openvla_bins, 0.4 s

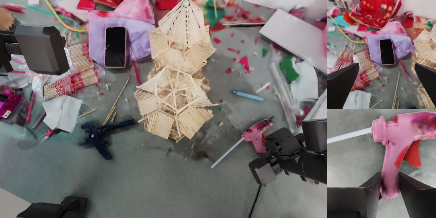R 313 140 467, -11 10 99, 89 -43 14, 21. L -229 -126 267, 8 -55 83, 99 11 -2, 86. Camera 510, 0 -29 -96

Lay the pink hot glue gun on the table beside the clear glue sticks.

128 128 129 128 127 128 0 128 128 128 128 128 128 255
